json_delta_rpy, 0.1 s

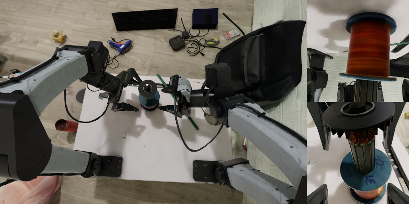R 234 -13 364, 6 92 -40, 98 -12 -12, 63. L 244 77 353, -18 -77 -61, 98 -14 -11, 98. Camera 84 4 871, 26 3 -96, 5 -100 -2

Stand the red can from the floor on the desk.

{"right": {"position": {"x": -1.1, "y": -12.8, "z": 10.6}, "rotation": {"roll": 0.0, "pitch": 0.5, "yaw": 0.0}, "grip": 0.66}, "left": {"position": {"x": -3.0, "y": 24.0, "z": 4.1}, "rotation": {"roll": 2.4, "pitch": -0.7, "yaw": -1.1}}}
